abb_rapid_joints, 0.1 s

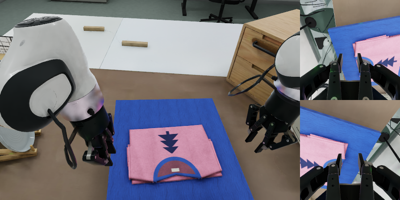R joints -7 -39 16 -144 24 101 67, 313 -246 233, -9 20 -97, -91 -42 0, 34. L joints -13 -50 -23 -149 -29 104 -107, 238 135 237, -1 -21 -98, 100 -5 0, 34. Camera -65 20 702, 75 4 -66, 7 -100 2
T_ROB_R: MoveAbsJ [-7.0,-39.2,15.8,-144.2,24.1,100.8,66.6], vmax, fine, tool0;
T_ROB_R: g_MoveTo 34.0;
T_ROB_L: MoveAbsJ [-12.7,-50.0,-23.0,-149.2,-29.2,104.2,-107.5], vmax, fine, tool0;
T_ROB_L: g_MoveTo 33.9;

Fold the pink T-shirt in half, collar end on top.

T_ROB_R: MoveAbsJ [-7.1,-38.6,16.0,-143.6,23.2,100.7,66.7], vmax, fine, tool0;
T_ROB_R: g_MoveTo 33.5;
T_ROB_L: MoveAbsJ [-12.5,-49.7,-22.7,-149.5,-28.7,104.6,-106.8], vmax, fine, tool0;
T_ROB_L: g_MoveTo 34.3;
